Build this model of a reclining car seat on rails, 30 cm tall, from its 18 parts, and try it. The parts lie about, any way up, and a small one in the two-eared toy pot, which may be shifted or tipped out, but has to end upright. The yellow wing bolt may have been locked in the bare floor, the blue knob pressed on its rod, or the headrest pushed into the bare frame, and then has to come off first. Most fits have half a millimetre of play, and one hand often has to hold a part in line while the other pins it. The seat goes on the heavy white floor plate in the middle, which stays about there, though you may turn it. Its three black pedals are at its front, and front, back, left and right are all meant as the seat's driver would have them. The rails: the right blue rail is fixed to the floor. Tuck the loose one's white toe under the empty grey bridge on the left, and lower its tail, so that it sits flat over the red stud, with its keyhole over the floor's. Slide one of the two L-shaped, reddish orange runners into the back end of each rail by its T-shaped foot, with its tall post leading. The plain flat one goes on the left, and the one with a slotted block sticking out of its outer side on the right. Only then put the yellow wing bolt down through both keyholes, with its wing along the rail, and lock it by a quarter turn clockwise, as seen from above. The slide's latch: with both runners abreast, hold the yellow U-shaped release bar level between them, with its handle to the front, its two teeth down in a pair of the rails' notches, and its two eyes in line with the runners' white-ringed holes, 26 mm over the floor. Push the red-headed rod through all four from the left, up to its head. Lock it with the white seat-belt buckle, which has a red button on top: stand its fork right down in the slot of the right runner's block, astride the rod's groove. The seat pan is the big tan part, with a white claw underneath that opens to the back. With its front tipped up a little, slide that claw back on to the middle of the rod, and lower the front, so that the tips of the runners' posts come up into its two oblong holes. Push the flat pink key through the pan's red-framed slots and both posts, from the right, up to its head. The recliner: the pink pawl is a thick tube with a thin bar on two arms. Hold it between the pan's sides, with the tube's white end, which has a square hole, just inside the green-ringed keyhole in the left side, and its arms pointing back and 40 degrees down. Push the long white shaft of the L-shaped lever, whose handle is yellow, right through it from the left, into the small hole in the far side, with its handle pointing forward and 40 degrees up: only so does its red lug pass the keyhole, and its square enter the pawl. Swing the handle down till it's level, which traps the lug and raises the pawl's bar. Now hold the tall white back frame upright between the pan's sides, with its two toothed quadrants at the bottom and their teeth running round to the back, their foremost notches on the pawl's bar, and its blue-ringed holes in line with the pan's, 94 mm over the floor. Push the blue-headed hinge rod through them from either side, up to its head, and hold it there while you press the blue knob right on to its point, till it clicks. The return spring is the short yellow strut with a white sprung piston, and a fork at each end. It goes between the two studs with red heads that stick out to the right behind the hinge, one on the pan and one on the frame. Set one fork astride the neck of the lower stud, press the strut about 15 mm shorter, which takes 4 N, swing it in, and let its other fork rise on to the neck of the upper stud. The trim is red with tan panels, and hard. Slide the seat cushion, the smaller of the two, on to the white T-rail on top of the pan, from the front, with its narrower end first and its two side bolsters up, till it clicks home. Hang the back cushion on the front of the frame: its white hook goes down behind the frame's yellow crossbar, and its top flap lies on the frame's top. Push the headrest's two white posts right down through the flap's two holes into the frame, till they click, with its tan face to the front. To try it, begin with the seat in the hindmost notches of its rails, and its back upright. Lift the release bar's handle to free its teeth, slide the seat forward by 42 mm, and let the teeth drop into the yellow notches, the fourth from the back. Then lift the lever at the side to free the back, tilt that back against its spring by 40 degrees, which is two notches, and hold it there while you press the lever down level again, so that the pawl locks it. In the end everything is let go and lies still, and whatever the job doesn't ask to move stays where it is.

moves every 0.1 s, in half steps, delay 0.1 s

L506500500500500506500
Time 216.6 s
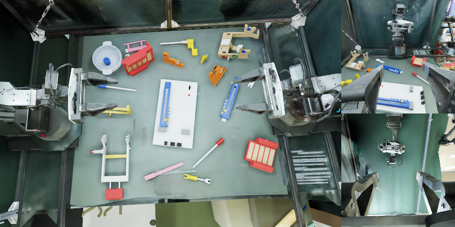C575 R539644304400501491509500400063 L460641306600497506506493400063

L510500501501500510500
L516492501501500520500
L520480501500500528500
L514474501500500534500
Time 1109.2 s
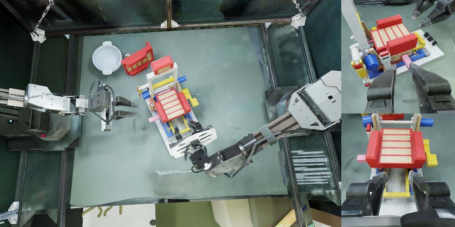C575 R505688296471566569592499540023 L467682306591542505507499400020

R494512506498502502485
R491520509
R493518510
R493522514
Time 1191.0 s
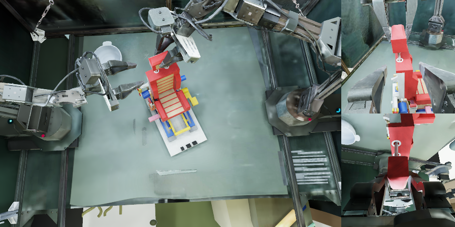C575 R487642328439572468540494409027 L474644322589519541542500409051

L508528504501498510500
L510528505501498510500
L510528503503500508500
L510526503503500508500
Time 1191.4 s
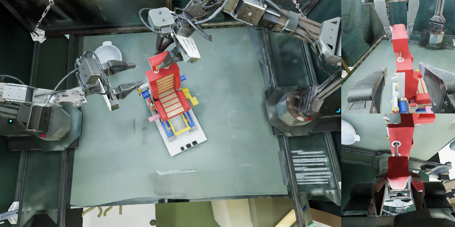C575 R487642328439572468540495409027 L474644322589519541542500409051

L510526503503500508500
L510528505501498510500
L510528503501498510500
L510526503503500510500
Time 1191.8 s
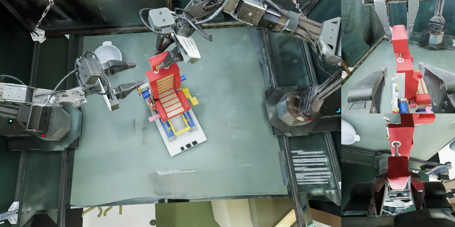C575 R487642328439572468540495409027 L474644322589519541542499409051

L510526503503500508500
L510526503503500508500
L510526503503500508500
L510530503501500510500
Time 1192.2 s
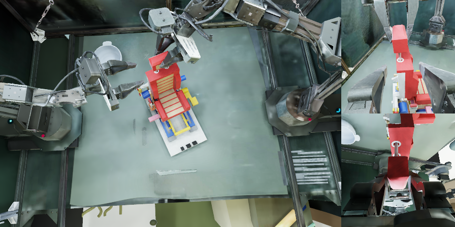C575 R487642328439572468540495409027 L474644322589519541542500409051

L510528505501498510500
L508528504501498508500
L510526505503498508500
L510526505503500508500
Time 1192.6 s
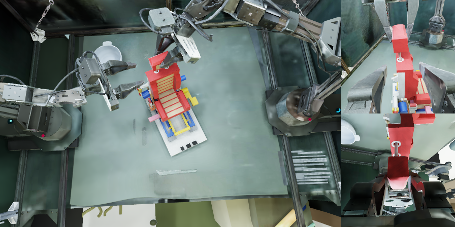C575 R487641328439572468540495409027 L474644322589519541542500409051

L510528503503500510500
L508528502501500510500
L508528504501498510500
L510528505503498508500
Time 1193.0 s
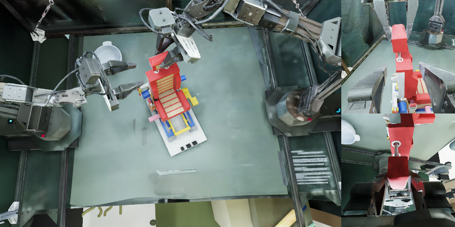C575 R487641328439572468540495409027 L474645322589519541542499409051

L510524505503498508500
L510528505503500510500
L510528503501500510500
L510526503503500508500
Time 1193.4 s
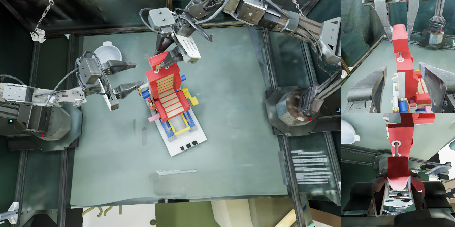C575 R487641328439572468540495409027 L474644322589519541542499409051

L510526505503498508500
L510526505503498508500
L510528503503498510500
L510528503501500510500
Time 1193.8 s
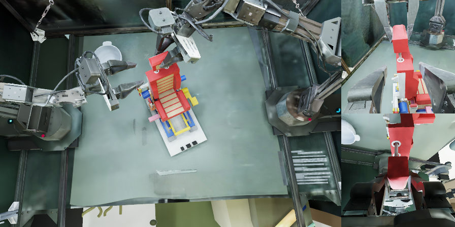C575 R487641328439572468540495409027 L474644323589519542542500409051

L510528501501500508500
L510528503503500508500
L510526505503500508500
L510528503503500510500
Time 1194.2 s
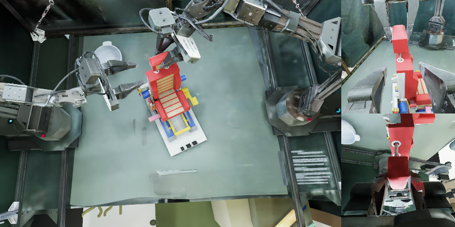C575 R487641328439572468540495409027 L474644322589518541542500409051

L508528504501498510500
L508528504501498510500
L508526504503498508500
L510526505503500508500
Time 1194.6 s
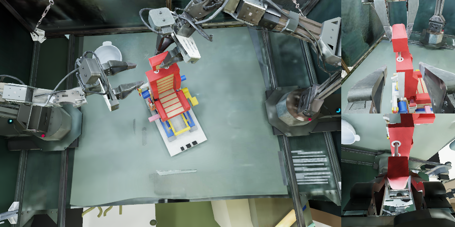C575 R487641328439572468540495409027 L474644322589519541542499409051

L510526503503500508500
L510526503503500508500
L508528504503498510500
L508528506503498510500
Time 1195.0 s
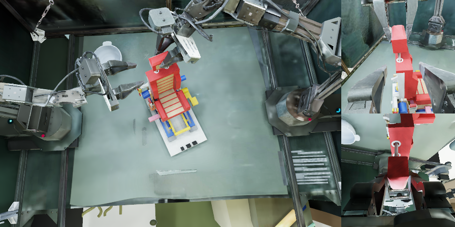C575 R487641328439572468540495409027 L474644322589519541542500409051

L510526505501498508500
L510528505501498508500
L510528503503500510500
L510526503503500510500
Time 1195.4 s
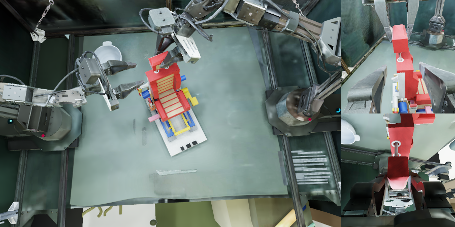C575 R487641328439572468540495409027 L474644322589519541542500409051

L510528503503500510500
L510526505503498508500
L510526505503498508500
L510528503503500508500
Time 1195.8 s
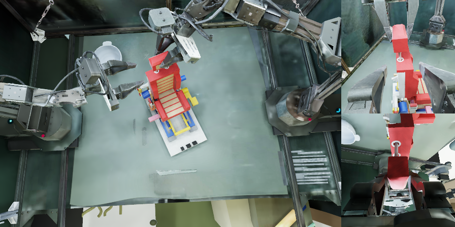C575 R487641328439572468540495409027 L474644322589519541542500409051

L510528503501500510500
L510528503501500510500
L510526503501500508500
L510526505503498508500
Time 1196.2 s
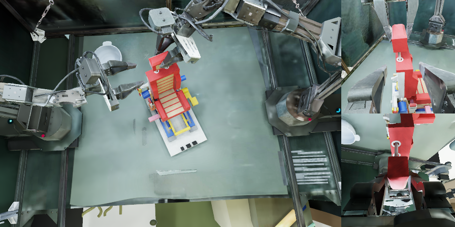C575 R487641328439572468540495409027 L474644322589519541541500409051

L510526505503498508500
L508528504503498510500
L510528503501500510500
L510528503501500508500
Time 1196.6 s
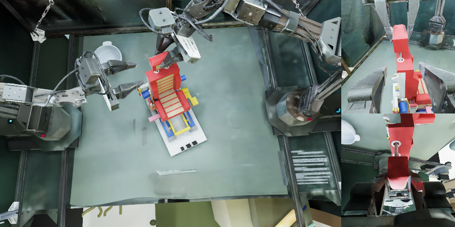C575 R487641328439572468540495409027 L474644322589519541542500409051

L510526503503500508500
L510524505503498508500
L510528503503498510500
L510526505503498508500
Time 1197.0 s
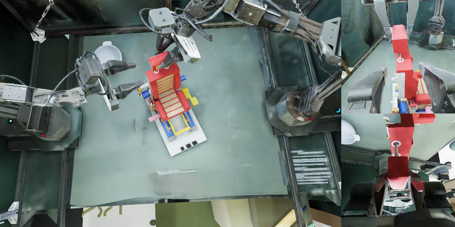C575 R487641328439572468540495409027 L474644322589519541542499409051

L510528503503500510500
L510528501503500510500
L510528501501500510500
L510526501503500508500
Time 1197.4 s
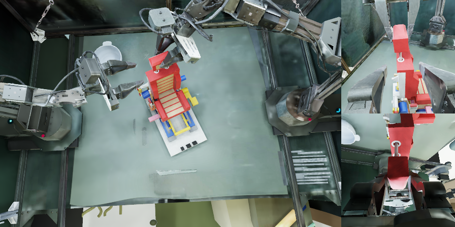C575 R487641328439572468540495409027 L474644322589519542542499409051

L510526503503500508500
L510526503503500508500
L510528501501500510500
L510528501501500510500
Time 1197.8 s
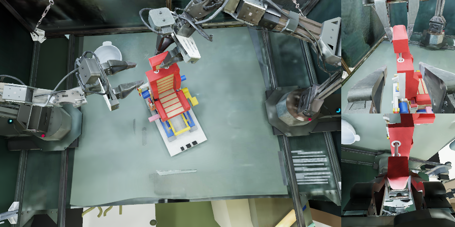C575 R487641328439572468540495409027 L474644322589519541542500409051

L510528503503500510500
L510526503503500508500
R500506500 L510526503503500508500
R500510500 L510526505503500508500
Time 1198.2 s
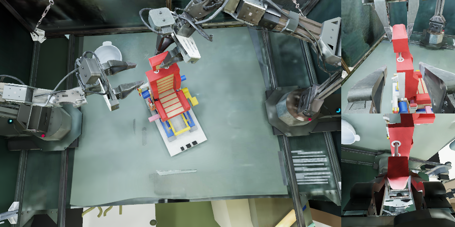C575 R487642328439572468541495409027 L474644322589519541542500409051

R500512502 L510526503503500508500
R500514500 L510526505501498508500
R500514500 L510528505501498510500
R500514500 L508530504501498510500
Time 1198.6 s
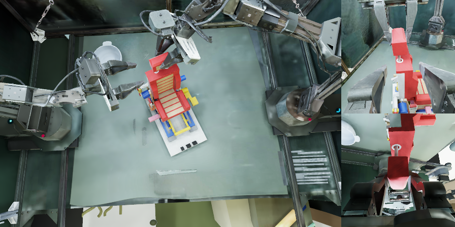C575 R487643328438572469541495409027 L474644322589519541542500409051

R500520500498502500490 L510528505503498510500
R500522500 L510528505503500510500
R500518498 L510526505503500508500
R500518500 L510526505503500508500
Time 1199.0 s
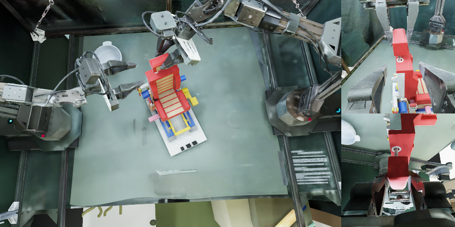C575 R487644328437571469540496409027 L474644322589519541541500409051

R500518500 L508526504503498508500
R500516500 L510528505501498510500
R500516500 L510528505501498510500
R500516500 L510528505503498508500
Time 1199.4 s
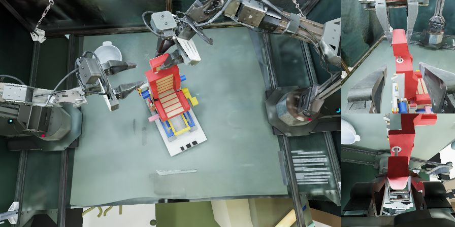C575 R487644328437571469540496409027 L474644322589519541542499409051

R500516500 L510526505503500508500
R500516500 L510526505503500508500
R500516500 L508528504503500510500
R500516500 L508530504501498510500
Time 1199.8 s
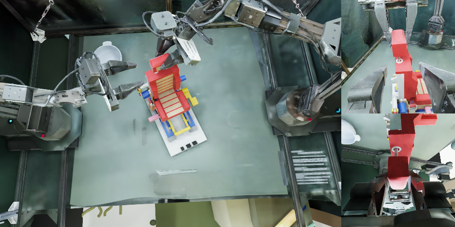C575 R487644328437571469540496409027 L475644322590519540541500409051

R500518500 L508530504501498510500
R500516500 L510526505503498510500
R500516498 L510526505503498508500
R500514500 L510526505503498508500
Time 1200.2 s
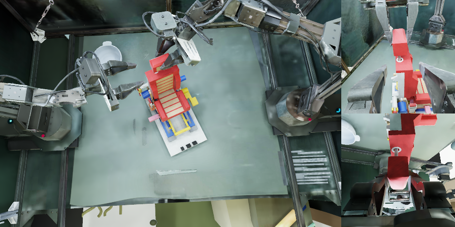C575 R487644328437571469540496409027 L474644322589519541542500409051

R500516500 L510526503503500508500
R500514500 L510528503503500510500
R500514500 L510528503503500510500
R500512500 L510526505501500508500
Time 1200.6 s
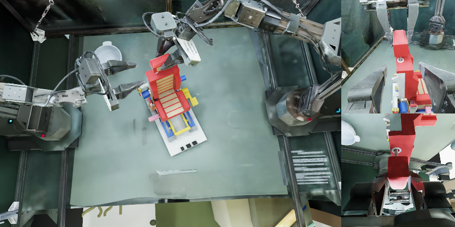C575 R487645328437571469540495409027 L474644322589519541542500409051

R498512502 L510526503501500508500
R498510502 L510526503503498508500
R498510502 L508526504503498508500
R498506502 L508528504501498510500
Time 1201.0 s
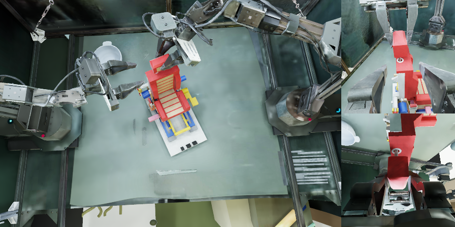C575 R487645328437571469540495409027 L474644322589518541542500409051

R498508500 L510528503501500510500
R498508500 L510528501501500510500
R498508500 L510524503503500508500
R498508500 L510524505503500508500
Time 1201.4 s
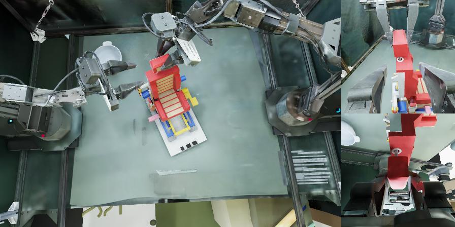C575 R487645328437571469540495409027 L474644322589519541542499409051

R498508500 L510524505503500508500
R500506500 L510524505501498508500
R500508500 L510524505503498508500
R500506500 L510524507503498508500
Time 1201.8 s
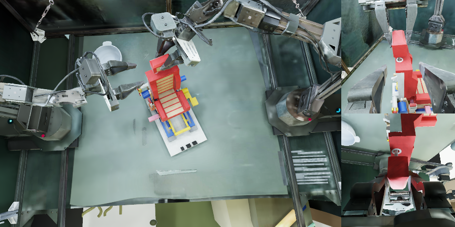C575 R487645328437571469540495409027 L474644322589519541542500409051

R500506500 L510526505503498508500
R500506500 L510526503501500508500
R500506500 L510528505501500508500
R498506502 L510528505501500510500
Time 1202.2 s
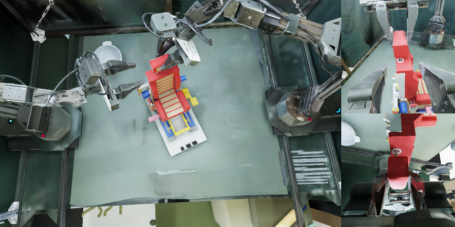C575 R487645328437571469540495409027 L475644322589519540541500409051

R498504500 L508526504503498508500
R500506500 L508528506503498508500
R500504500 L508528506503498508500
R500506500 L508528504501498510500
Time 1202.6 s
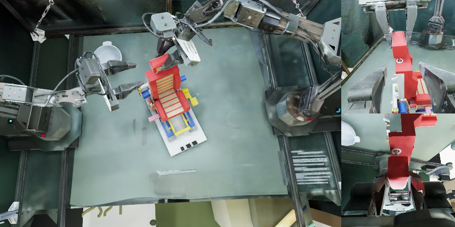C575 R487645328437571469540495409027 L475644322589518541541500409051

R498506502 L508528504501498510500
R500504500 L508528506503498510500
R500506500 L510524505503500508500
R500506500 L510526505503500508500
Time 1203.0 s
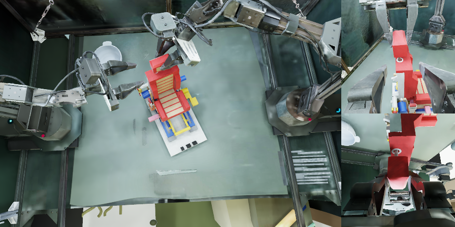C575 R487645328437571469540495409027 L474644322589519541542500409051

R500506500 L510526505503498508500
R500506500 L508526504503498508500
R500506500 L508528504501498510500
L510528503501500510500
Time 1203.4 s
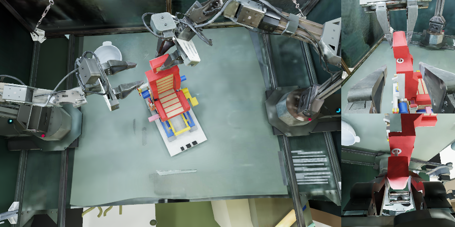C575 R487645328437571469540495409027 L474644322589519541542500409051

R500506500 L510526503501500508500
R500506500 L510524505503500508500
L510524505503498508500
R500506500 L510526505503498508500
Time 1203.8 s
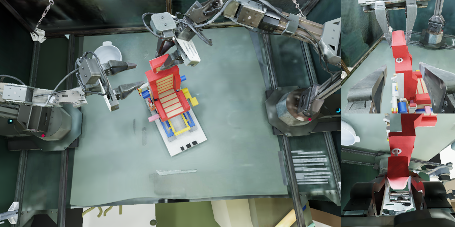C575 R487645328437571469540495409027 L474644322589519541541500409051

R500506500 L510526505501498508500
L510526505501500508500
R500506500 L510528505501500510500
R500504500 L510528505503498510500
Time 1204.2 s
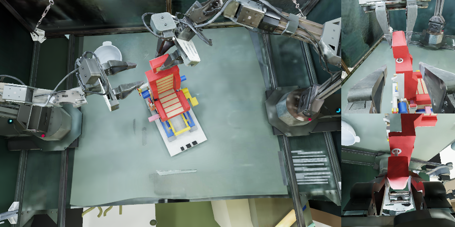C575 R487645328437571469540495409027 L475644322590519540541500409051

R500506500 L508526506503498508500
L510528505503498508500
R500504500 L510526505503498508500
R500504500 L508528504503498510500
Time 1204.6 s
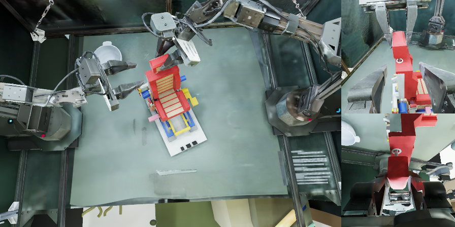C575 R487645328437571469540495409027 L474644322589518541542500409051

L510528505501498510500
R500504500 L510528503503500510500
R500506500 L510528503503500510500
R500504500 L510528503503500510500
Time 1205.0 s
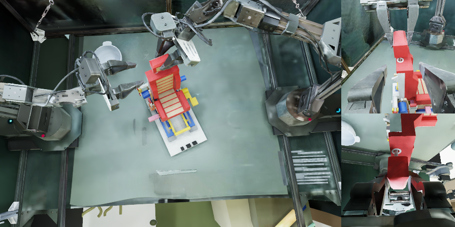C575 R487645328437571469540495409027 L474644322589519541542499409051

R500506500 L510526505503500508500
R500504500 L510526503503500508500
R500504500 L510526505503500508500
R500506500 L510526503501500510500
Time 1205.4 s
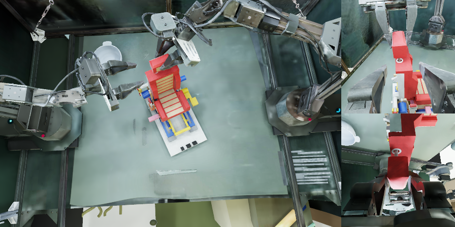C575 R487645328437571469540495409027 L475644322589519541541500409051

R500504500 L508528504501498510500
R500504500 L508526504501498508500
R500504500 L510524505503498508500
R500504500 L510524507503498508500
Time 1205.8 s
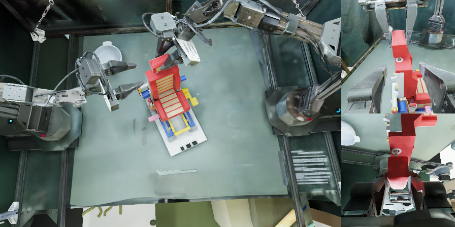C575 R487645328437571469540495409027 L474644322589519541542500409051

R500504500 L510526505503498508500
L510526505503498508500
R500504500 L510526505503500508500
L510526503503500508500
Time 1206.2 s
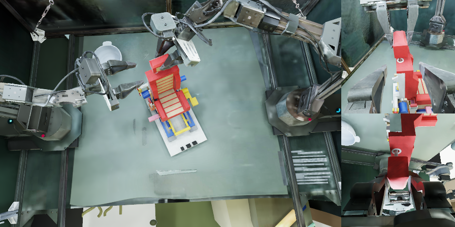C575 R487645328437571469540495409027 L474644322589519541542500409051

R500504500 L510528503501500510500
R500504500 L510530505501498510500
R500504500 L510526505501498508500
R500504500 L510526505503498508500
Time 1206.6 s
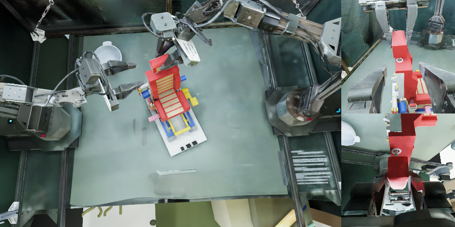C575 R487645328437571469540495409027 L474644322589519541542500409051

R500504500 L510526505503500508500
R500504500 L510526505503500510500
R500504500 L510528503503500510500
R500504500 L508528504501498510500
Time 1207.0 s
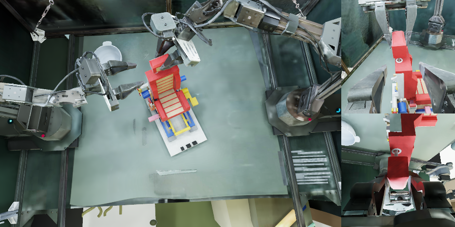C575 R487645328437571469540495409027 L474644322589519541541500409051

R500504500 L510526505501498508500
L510524507503498508500
L510524505503498508500
R500504500 L510524505503498508500
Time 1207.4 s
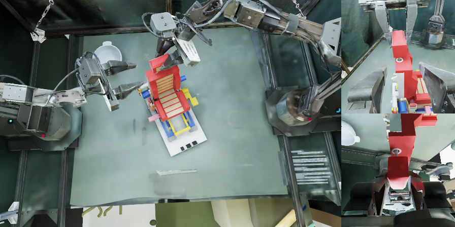C575 R487645328437571469540495409027 L474644322589519541542500409051

R500504502 L510526505503500508500
R500504500 L510526503503500508500
R500504500 L510526503501500508500
R500504500 L510528505501498510500
